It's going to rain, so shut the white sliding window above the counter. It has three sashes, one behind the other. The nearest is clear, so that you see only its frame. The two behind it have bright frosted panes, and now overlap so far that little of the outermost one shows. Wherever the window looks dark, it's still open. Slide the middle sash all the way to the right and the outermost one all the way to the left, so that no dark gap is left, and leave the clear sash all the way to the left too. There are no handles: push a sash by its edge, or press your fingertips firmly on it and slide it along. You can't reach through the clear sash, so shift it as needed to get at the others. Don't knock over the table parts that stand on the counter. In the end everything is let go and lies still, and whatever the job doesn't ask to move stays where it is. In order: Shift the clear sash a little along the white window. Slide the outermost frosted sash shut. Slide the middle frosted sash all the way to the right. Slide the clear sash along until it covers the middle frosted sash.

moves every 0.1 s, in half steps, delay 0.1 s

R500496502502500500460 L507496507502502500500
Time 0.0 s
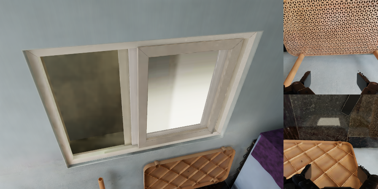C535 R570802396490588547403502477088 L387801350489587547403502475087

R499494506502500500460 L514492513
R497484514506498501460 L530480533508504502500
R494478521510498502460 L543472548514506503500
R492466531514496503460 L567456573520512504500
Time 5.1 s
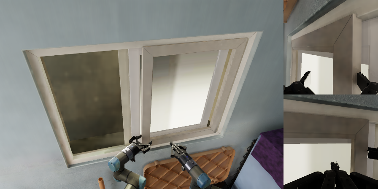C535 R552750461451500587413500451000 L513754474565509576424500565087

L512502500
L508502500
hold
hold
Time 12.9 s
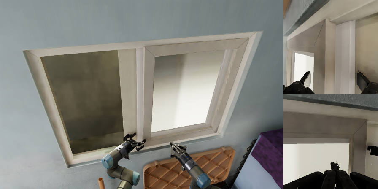C535 R552750461451500587413500451000 L503754479565509575424500565087

L513502505
L514502503
L511502504
L511504504
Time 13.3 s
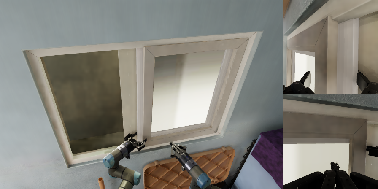C535 R552750461451500587413500451000 L505754480565509575424500565087

L511502504
L514502503
L515502505
L520504504
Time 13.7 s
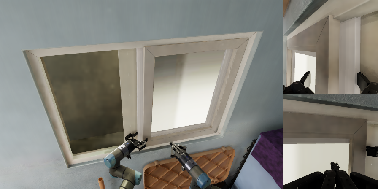C535 R552750461451500587413500451000 L506754480565509576424500565087

L520504504
L518504504
L520504504
L520504504
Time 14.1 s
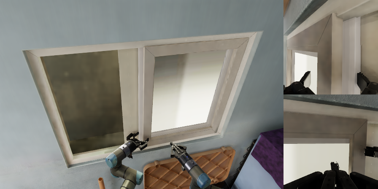C535 R552750461451500587413500451000 L508754481565509576424500565087

L520504504
L520504504
L520504504
L520504504
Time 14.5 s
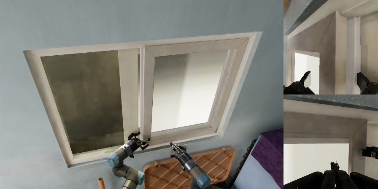C535 R552750461451500587413500451000 L511754481565509576424500565087

L520504504
L520504504
L519504506
L519504506
